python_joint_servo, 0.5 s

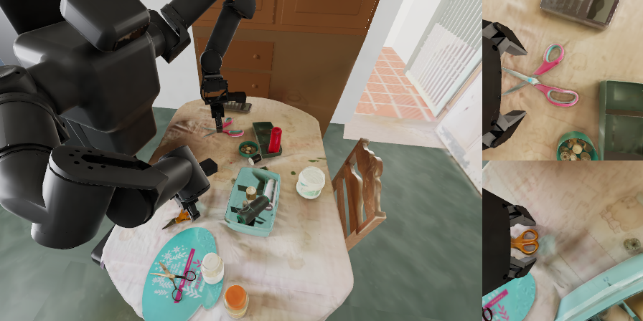R joints 83 -149 -52 -124 -121 45 -43, 228 -106 8, 0 0 -100, 91 -42 0, 72. L joints 39 133 -30 -156 156 -32 21, 132 324 28, 0 0 -100, 55 -84 0, 106. Camera 543 -421 695, -25 64 -73, 93 38 1
right.servo_j([1.456, -2.608, -0.909, -2.173, -2.120, 0.778, -0.755])
right.gripper.move(0.072)
left.servo_j([0.683, 2.321, -0.519, -2.717, 2.721, -0.554, 0.368])
left.gripper.move(0.106)

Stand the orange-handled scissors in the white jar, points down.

right.servo_j([1.467, -2.612, -0.905, -2.162, -2.107, 0.775, -0.749])
right.gripper.move(0.071)
left.gripper.move(0.107)
